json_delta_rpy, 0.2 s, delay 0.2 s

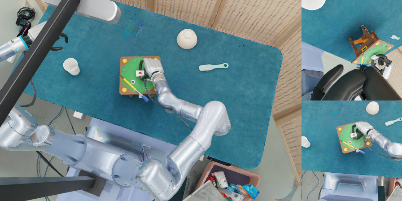R 425 10 174, -28 71 -65, 93 36 0, 24, tips -21 91 116, -41 110 144, -39 76 93, -50 75 74, -64 75 60. L 395 354 280, 0 -68 -74, 82 -42 39, 26, tips 11 94 120, 34 114 148, 30 72 85, 43 78 70, 57 75 56. Camera 7 -193 1224, 28 10 -95, 34 -94 0

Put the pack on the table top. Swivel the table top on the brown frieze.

{"right": {"position": {"x": -0.4, "y": -0.4, "z": -4.1}, "rotation": {"roll": -0.2, "pitch": 0.3, "yaw": 0.1}, "grip": 0.00}, "left": {"grip": 0.30}}
